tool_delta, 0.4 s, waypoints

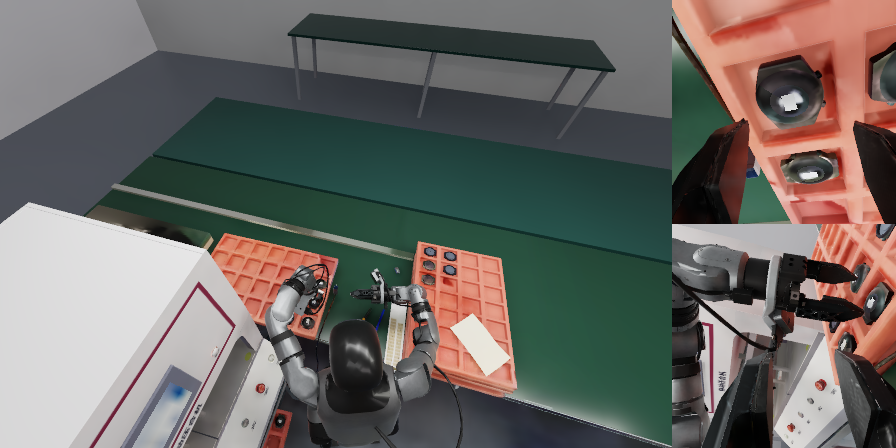R 66 936 435, -100 3 3, 3 96 26, 34. L -84 1012 455, 8 99 11, -88 1 48, 58. Camera 1104, 0 78 63, 100 0 0

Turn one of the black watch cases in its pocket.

R502510516503498507499 L504496501503504533501
